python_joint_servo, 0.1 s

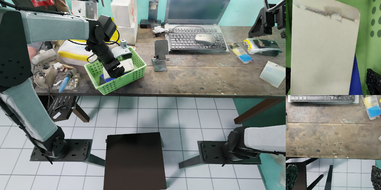R joints -13 77 98 -84 -7 -12, 276 -351 297, 46 2 -89, 0 -100 -2, 94. L joints -23 107 75 -45 10 36, 348 134 50, 13 -24 -96, -86 -50 1, 94. Camera -84 4 548, 51 1 -86, 1 -100 0
right.servo_j([-0.226, 1.350, 1.719, -1.472, -0.115, -0.202])
right.gripper.move(0.094)
left.servo_j([-0.397, 1.869, 1.308, -0.784, 0.172, 0.620])
left.gripper.move(0.094)

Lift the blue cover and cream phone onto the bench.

left.servo_j([-0.397, 1.872, 1.278, -0.753, 0.173, 0.618])
